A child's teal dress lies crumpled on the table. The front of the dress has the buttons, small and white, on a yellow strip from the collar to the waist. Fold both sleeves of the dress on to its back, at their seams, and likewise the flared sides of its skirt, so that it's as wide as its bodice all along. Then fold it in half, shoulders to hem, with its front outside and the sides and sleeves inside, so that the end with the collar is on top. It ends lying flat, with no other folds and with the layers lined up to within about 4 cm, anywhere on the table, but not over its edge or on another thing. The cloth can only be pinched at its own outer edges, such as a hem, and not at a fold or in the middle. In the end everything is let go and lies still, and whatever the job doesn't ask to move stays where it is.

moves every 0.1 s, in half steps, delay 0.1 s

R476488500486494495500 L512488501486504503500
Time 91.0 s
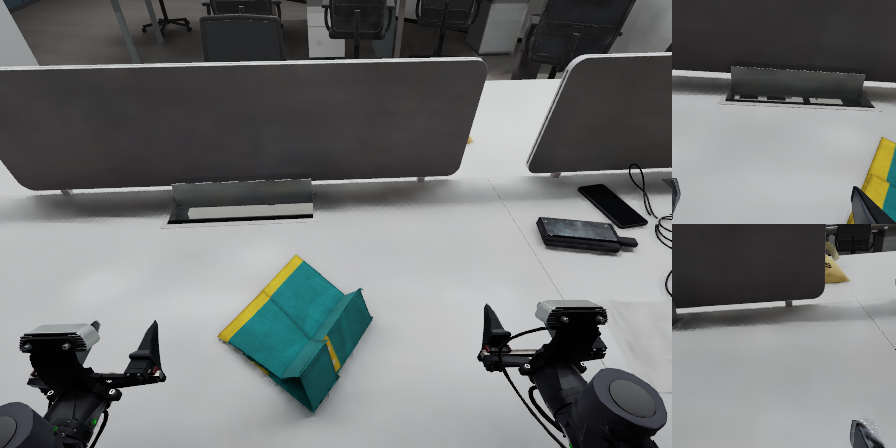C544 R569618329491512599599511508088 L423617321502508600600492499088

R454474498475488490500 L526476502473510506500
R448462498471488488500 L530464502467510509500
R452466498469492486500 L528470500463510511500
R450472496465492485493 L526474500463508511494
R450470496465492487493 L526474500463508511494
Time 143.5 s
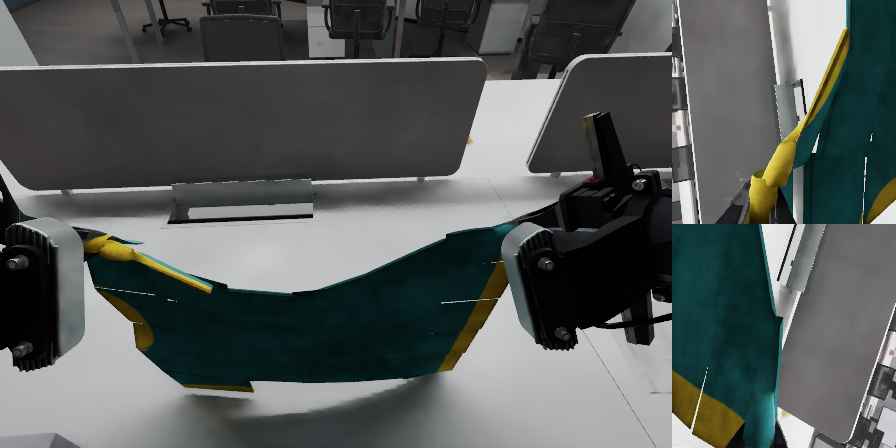C544 R541557309460560569468420551011 L451554302542554573490583444012

R500458494510506521490 L500500498500490502490
R498458496510506521490 L500498498500490502490
R498460496508506521490 L500500500502492500490
R498460496508506521490 L498500498502492500490
R496462500506506523490 L500498504502492500490
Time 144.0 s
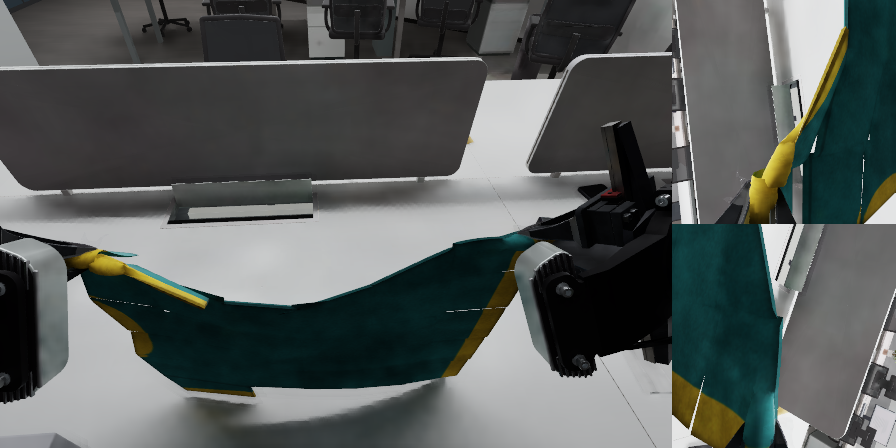C544 R541556305460559570467419549011 L451555299542555573490582444012

R496464506506506523490 L501498510502490502490
R495464508506506523490 L503496512504492500490
R493464508506504521490 L503496512504492500490
R493464508506504521490 L503496510504492500490
R493464508506504521490 L505496510504494500490
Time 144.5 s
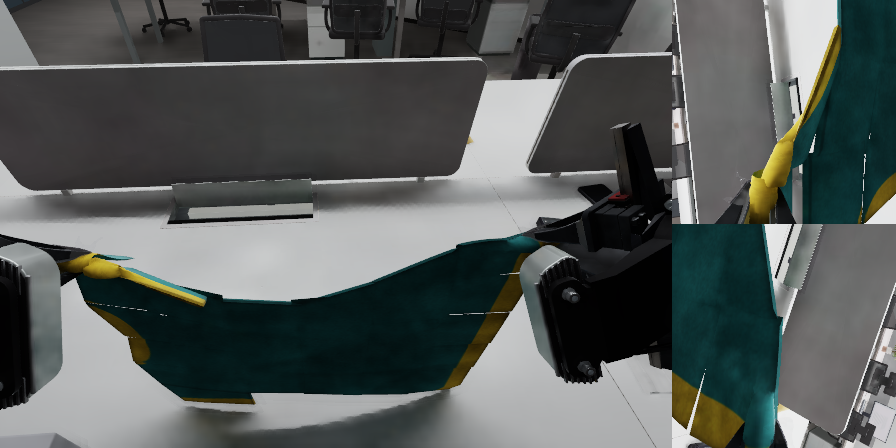C544 R542555305461558571468419549011 L451555298540555573491582444012

R494470506505502518490 L501498508
R492480503503502514490 L502498506
R494490502501500508490 L504498502
R498494502 L504500500
hold
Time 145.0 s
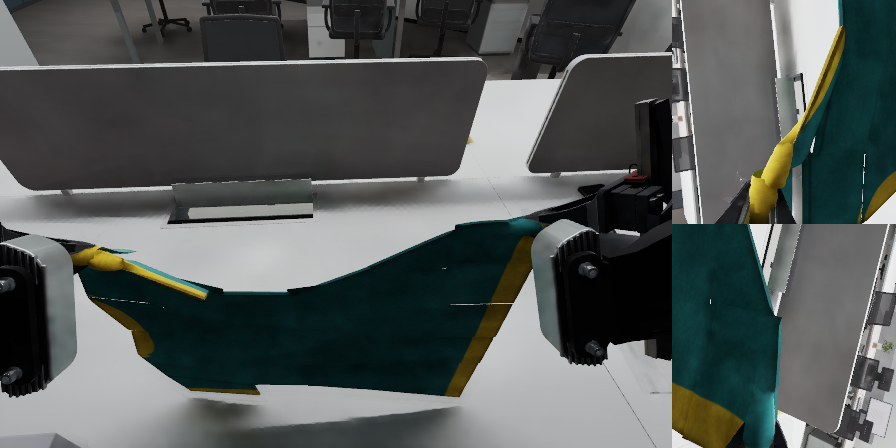C544 R541551306457553573476415547011 L451554300539554575492583445012

hold
hold
hold
hold
hold
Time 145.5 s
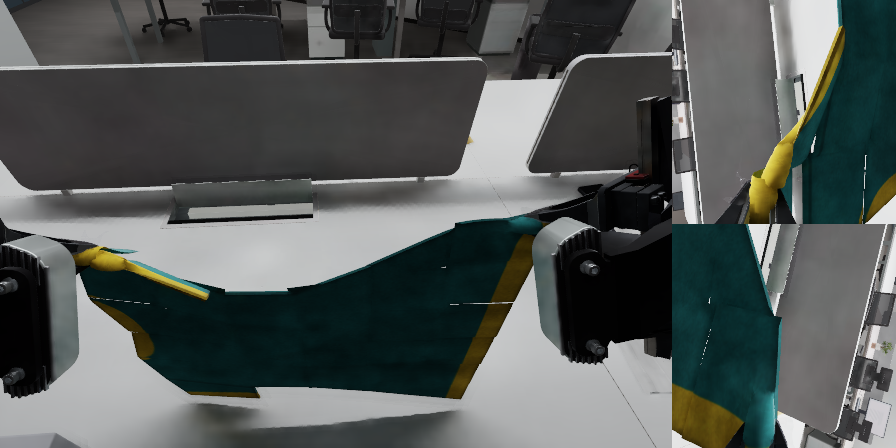C544 R541551306457553573476415547011 L451554300539554575492583445012

hold
hold
hold
hold
hold
hold
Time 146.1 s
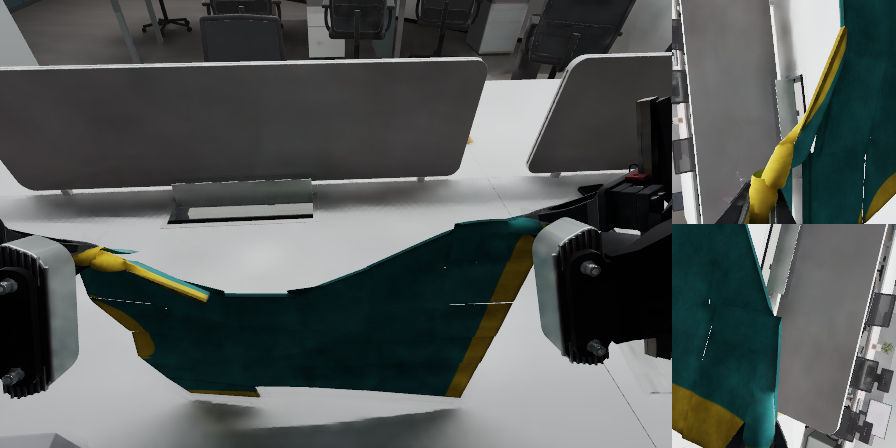C544 R541551306456553573476415547011 L451554300539554575492583445012

hold
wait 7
R500504506 L500502506
R499506514 L499504514
R494508520 L502506520
R492510521 L504508522
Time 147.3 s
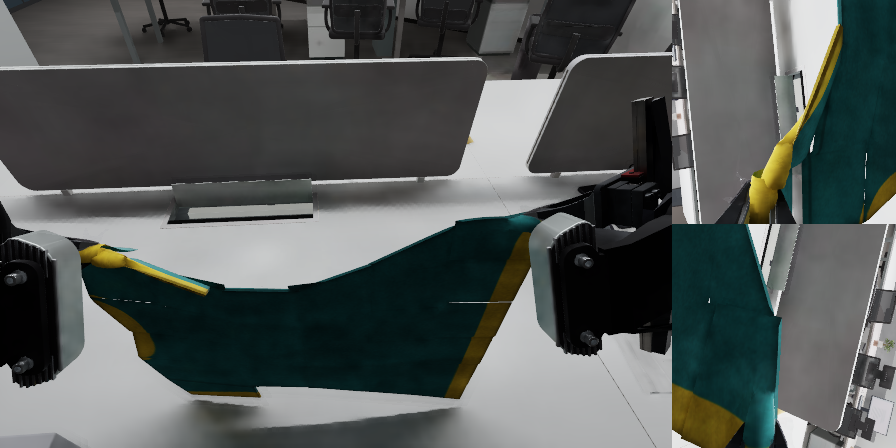C544 R542552308458553573477415548011 L450555301537554575493583444012

R490514525498496500490 L506512527
R490516529 L506514531
R487520535498494500490 L505516535498504500490
R489520539498494500490 L505518539
R489522543496494500490 L505522544494504500490
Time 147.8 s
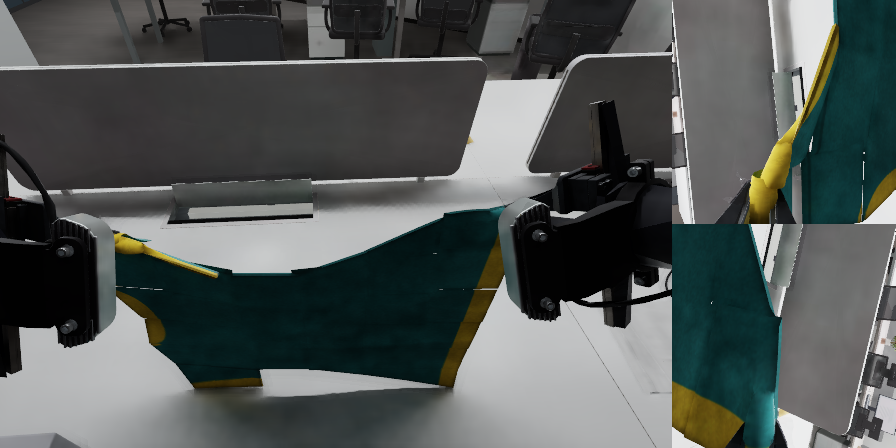C544 R541557316459555573477417550011 L450560309537555575493582443012

R486524545 L504524546492504497490
R486528547496496502490 L504526548488504497490
R488528551496496502490 L504526550486504497490
R489526559496496502490 L503526558484504497490
R489528565496494502490 L503524564484502497490
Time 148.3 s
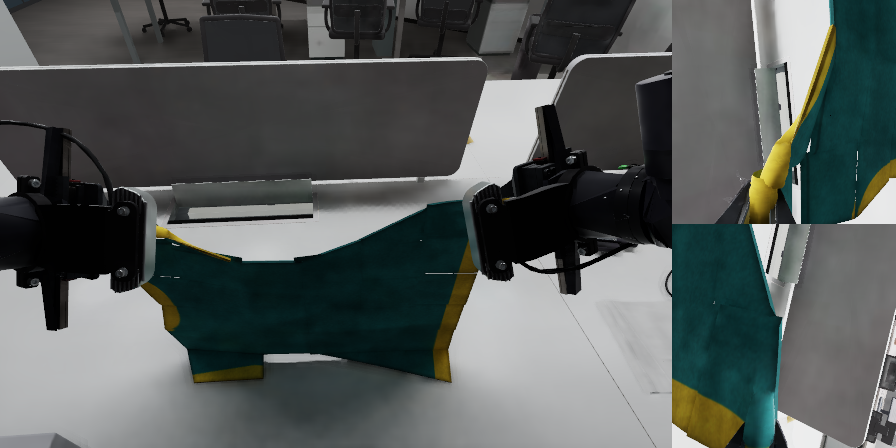C544 R541563327460558571477419554011 L449566320536562570494576436012

R488524557496494502490 L502518554488502497490
R488522557496494502490 L502518556488502497490
R489522563496494502490 L501520560486504497490
R491524567496496502490 L501524566484504497490
R489522567496496502490 L501526564482502497490
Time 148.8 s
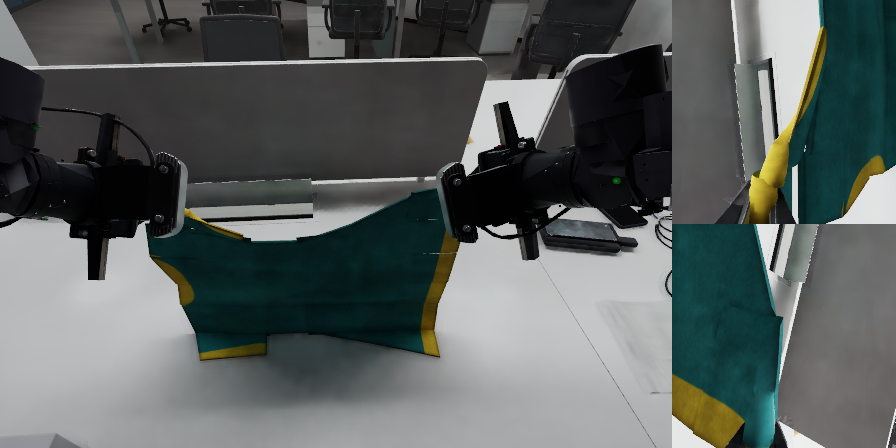C544 R539571342459562567476422558011 L448573336536570562495567426012

R489520567496494502490 L501526562482502497490
R489522569496494502490 L499528562482502497490
R491512539 L502516532488502497490
R491514539500496504490 L504518532488502495490
R492520550498496504490 L503520544486502495490
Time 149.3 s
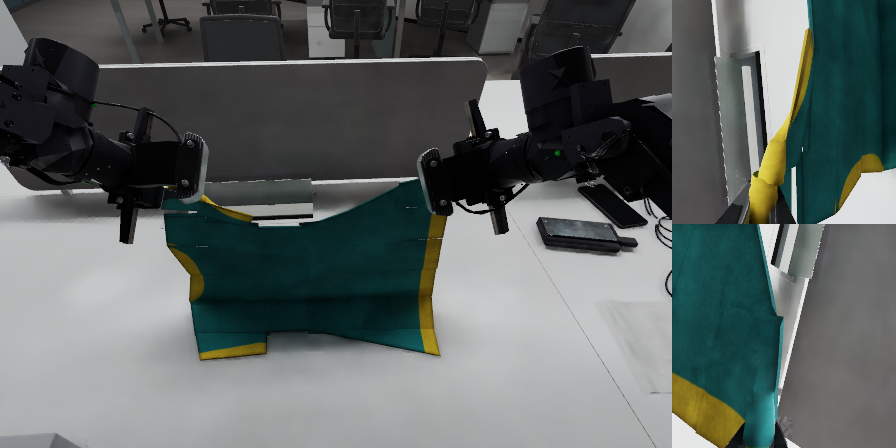C544 R538578358459566563475425562011 L447581352536577552496557418012

R491532565496496502490 L499534560480502496490
R493520542 L502524532484502497490
R491518539498496504490 L504522528490504497490
R490522547498496504490 L505524540492504495490
R491538560494496504490 L502536556490502495490
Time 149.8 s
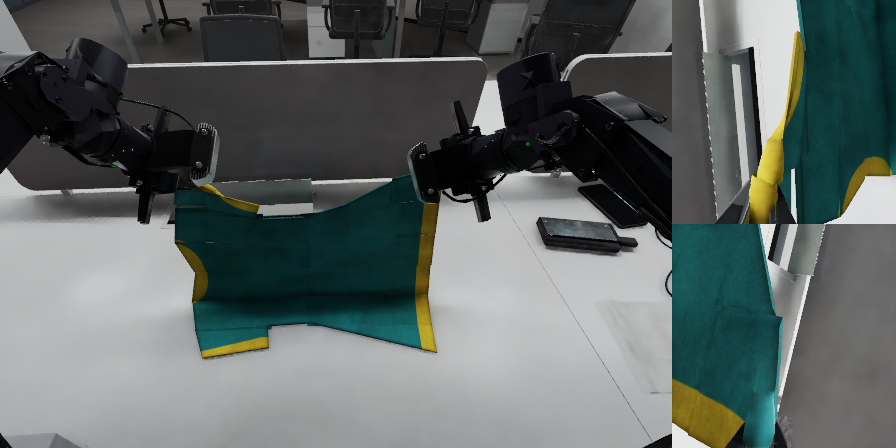C544 R537584369457567561475427563011 L447586363537581545497550413012

R493526538496496502490 L501528534492502497490
R491522537498496502490 L504522530
R488526545498494504490 L503526540502506496490
R490542555496494504490 L502540554504506496490
R493530536496496502490 L501526536
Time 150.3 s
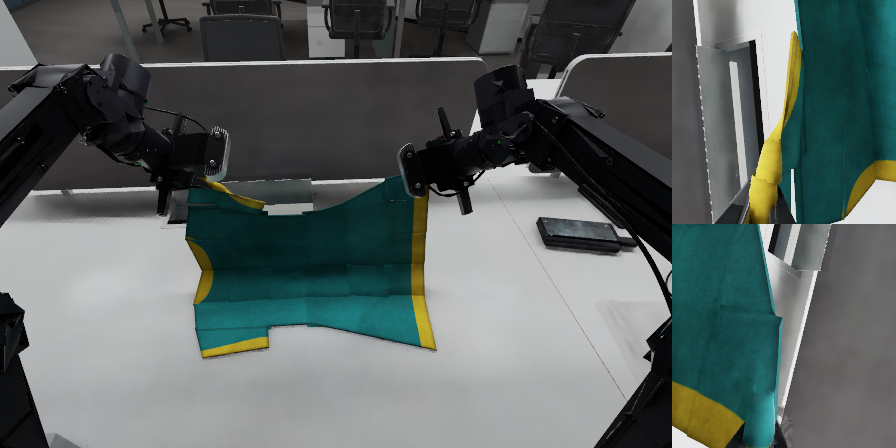C544 R536595383456570557474430566011 L446596377538583542496547412012

R491526535498496504490 L503522536506504496490
R491530543498496504490 L505526544508504495490
R492548554494496504490 L502540556508506495490
R494532532494496502490 L503526536506504496490
R492528531498494504490 L503524534508504497490
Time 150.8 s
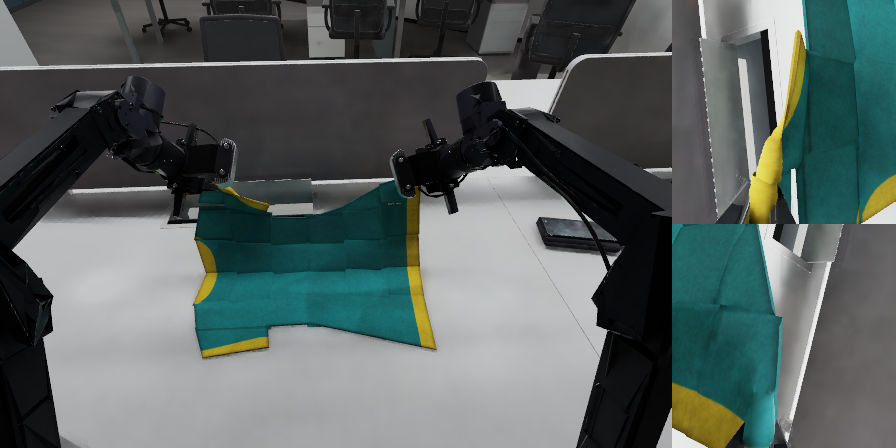C544 R536605394456572553474433569011 L445606388539581544495550414012

R491534539498494504490 L505528542512506497490
R490552549496494504490 L504546552510506497490
R494536530496496504490 L503534534506504496490
R492530529498496504490 L503528534508504495490
R489530539500496506490 L505530542512506495490
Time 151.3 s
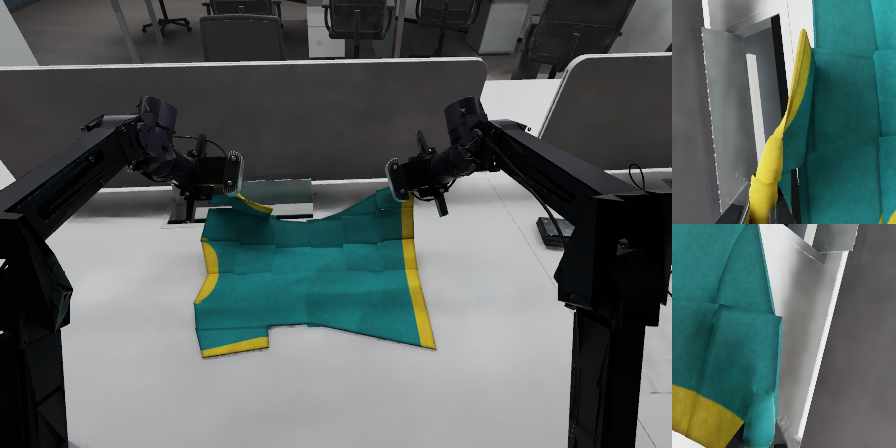C544 R535616403455573551473434571011 L444615397541577549493555417012

R490550547498496504490 L502548552512506495490
R494538530496496504490 L503534534508504497490
R492532529 L503530534508504497490
R489534535502496504490 L505532540510504497490
R491554541502496504490 L502548548512504497490
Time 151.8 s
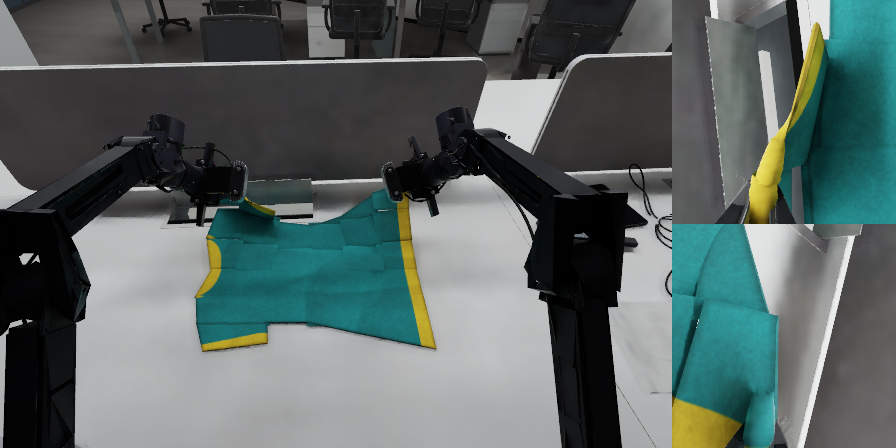C544 R534625413453573550473434571011 L444626407542573553492562422012

R492540525 L502532532508504497490
R492532521504498502490 L502526530506502498490
R492534525508500503490 L504532532502500498490
R494520494506506498490 L506522500488494501490
R500502454498512496490 L507502462472490502490
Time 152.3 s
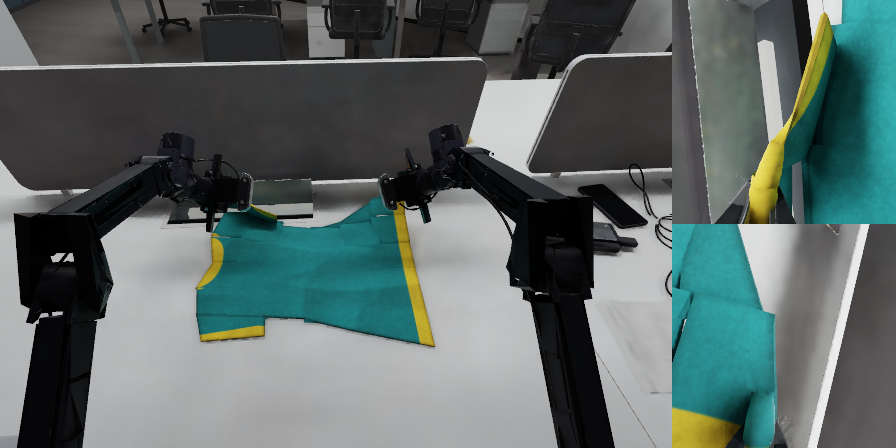C544 R535638419454572552474433569011 L443637414542572555492563423012

R499476434500518496490 L507482440466484501490
R497464434506520498490 L510482429466484499490
R499482456504514500490 L506488448476488498490
R501504464502512502490 L505506456476488496490
R501518462500514502490 L505520456474488496490
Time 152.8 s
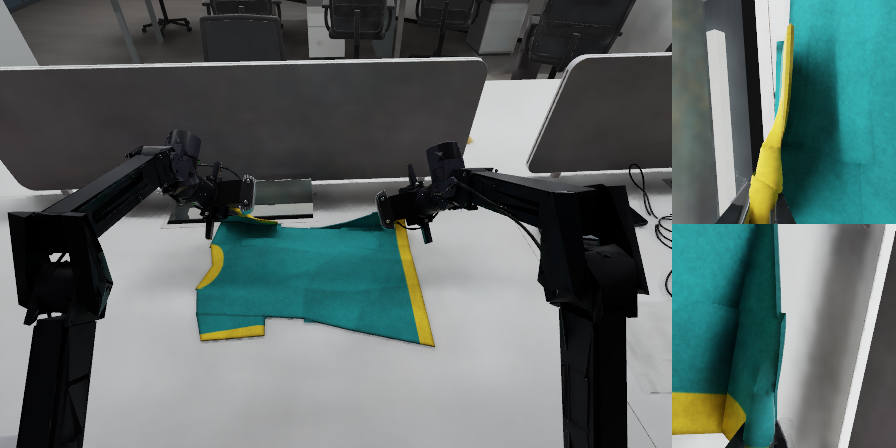C544 R536638406463574556479434573011 L444638404537583542500546411012

R498510474500510502490 L505512466480490498490
R493506481502508504490 L504510472482492497490
R497510482504508506490 L506514476482492495490
R499514482502508504490 L506514478484494495490
R495508484502508506490 L508516479482494495490
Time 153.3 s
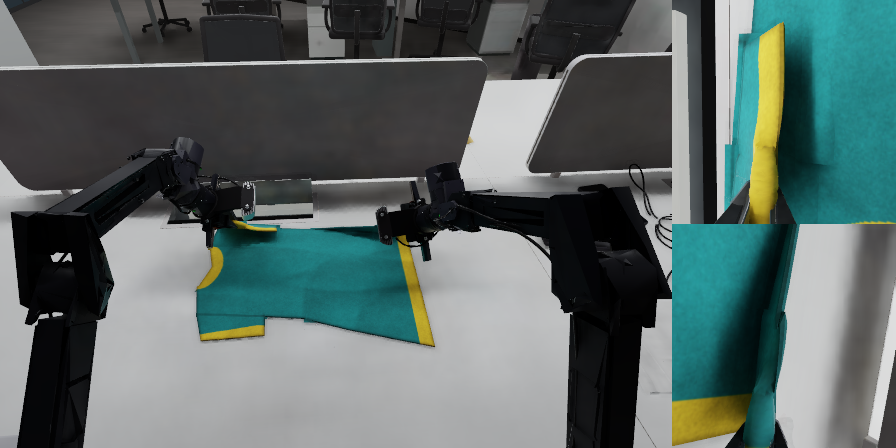C544 R537644400467574559486435574011 L443642399535588533507533406012

R495502486502508506490 L508512479485494493490
R495504484502506506490 L508510479485494493490
R497504488 L509504485488496493490
R497506488498504504490 L509504485488498493490
R497510484496506504490 L509504485488496493490
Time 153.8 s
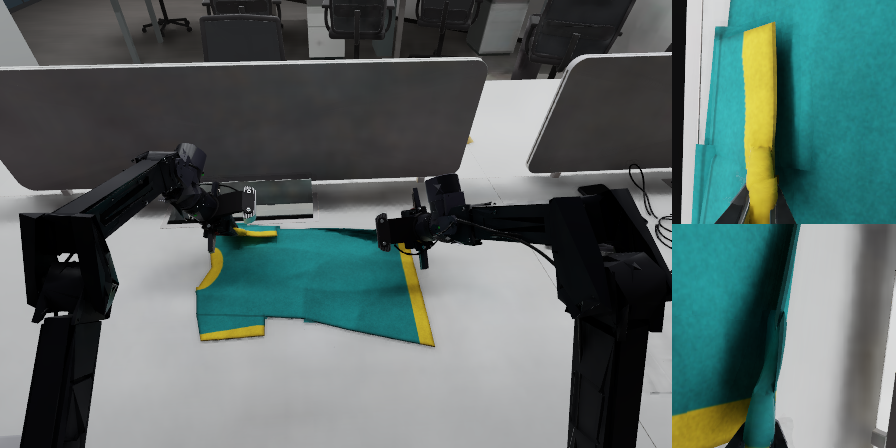C544 R537645398467571562491432573011 L444646396535589527511525404012

R498512480496506504490 L510506481487496493490
R498516478496506506490 L509506483487496491490
R499514482494504504490 L509502485488498493490
R499512486494502502490 L509498489492498495490
R499514484492502499490 L507494490494500496490
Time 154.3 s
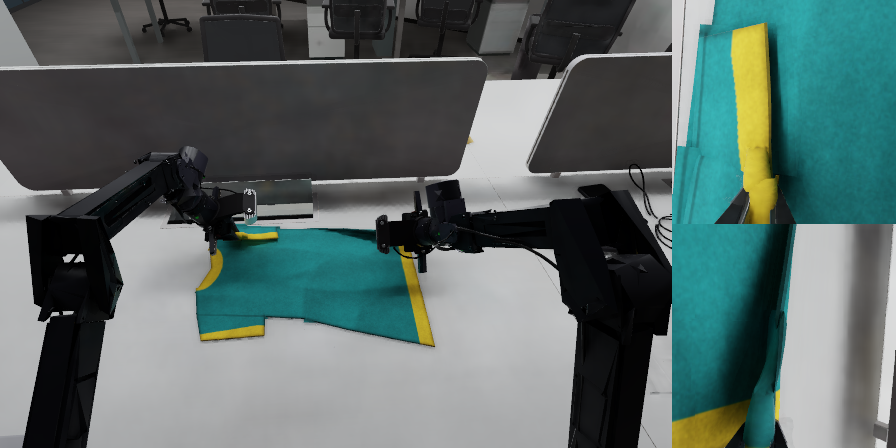C544 R537645397468569565495430572011 L444647394537590523514519403012

R497512486492500499490 L507494492
R497512484492500501490 L507496490
R497514484492500501490 L507498490
R497512486492500501490 L505498492
R497512490494500500490 L504498496
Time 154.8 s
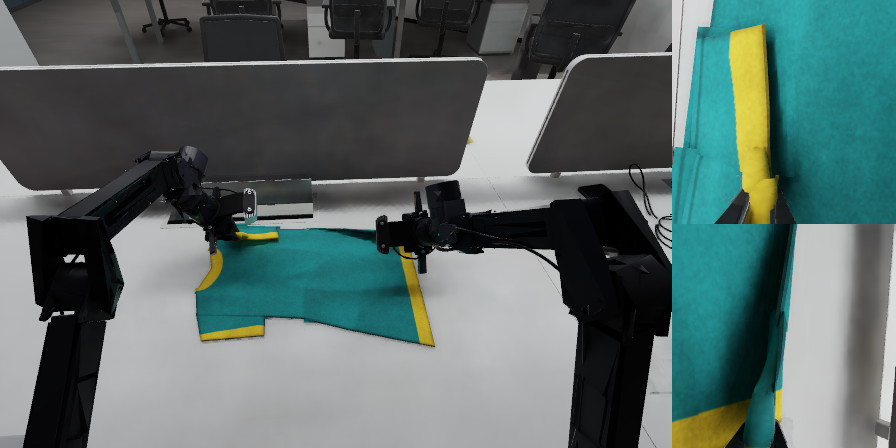C544 R537645396468569565496431572011 L445647394538590522515517403012

R499512490 L502498498
R501510492
R502510494
R502508494
R502508496
R502506496
R502506496
R502506498
R500506498
R500504498
R500504498
R500504498
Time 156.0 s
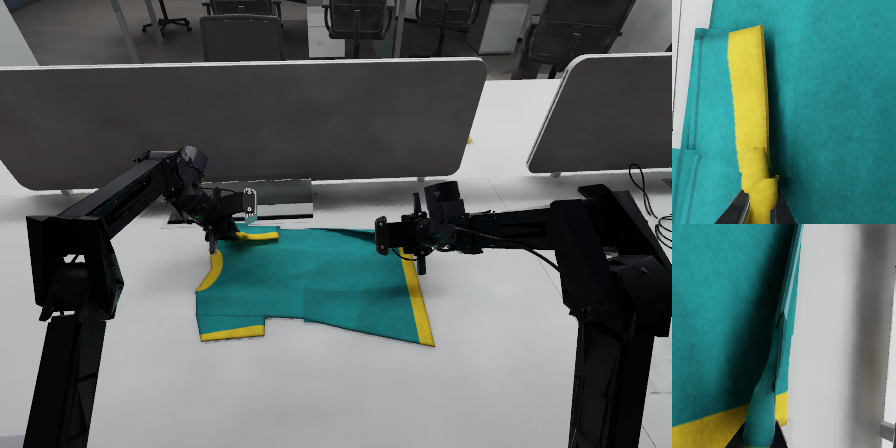C544 R536646395468570564496432573011 L445647393538590521515516402012

R502504498
hold
R500502496498500500514 L500500498500500500514
R500502494 L500500496
R500498496502498500513 L500500494502500500513
R494460522518498503500 L500494496
R494444520502502506507 L500472498504498500506
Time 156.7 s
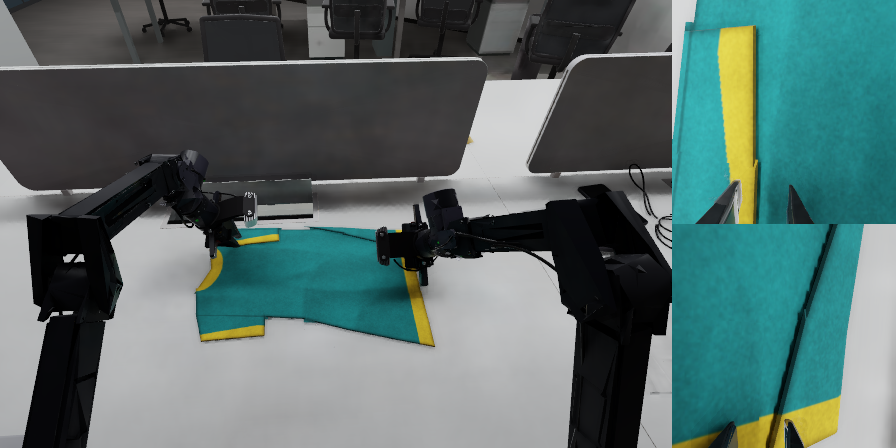C544 R537652391470576557495439579025 L445649392538590519515515402026

R493430515483504507506 L500456498504500500505
R494424502477506508508 L499452484502500500508
R495428490477506510505 L500454472500500500506
R499438466477506512500 L504462452496502498500
R499434458481508515500 L507470438494502496500
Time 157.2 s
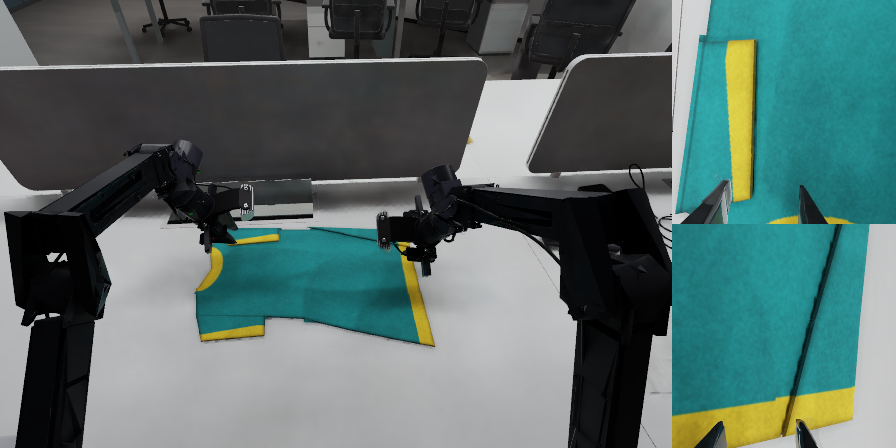C544 R537646385470587538501460592035 L445641388539590520515515402036

R495444482495504512500 L505480458
R495448482503504512500 L505482460498502496500
R496450470503504512500 L506486446496502496500
R497448458501504514500 L507484432496502496500
R497452458501504516500 L509482435498502494500
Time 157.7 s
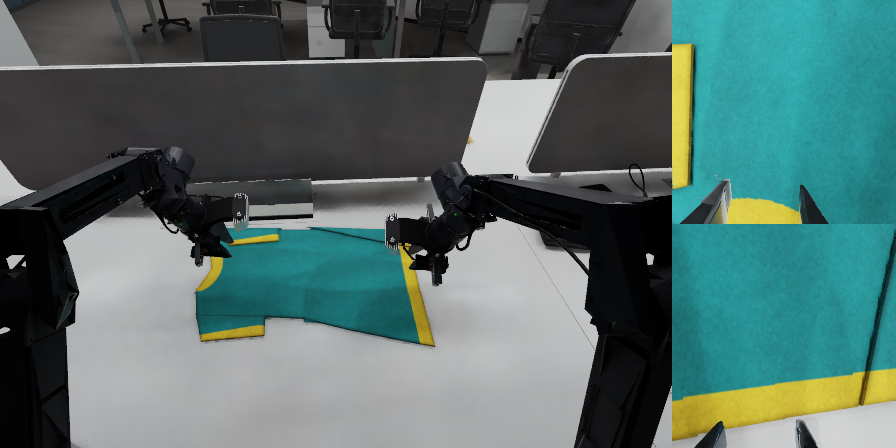C544 R539642372468591524507477597035 L446638376541590514515509402036

R499456456501506516500 L509486435496502494500
R498458454501506516500 L509488433494504494500
R494460479507504513500 L508490454
R494462479507502513500 L508490454498502496500
R496462470505504512500 L507492440496502496500
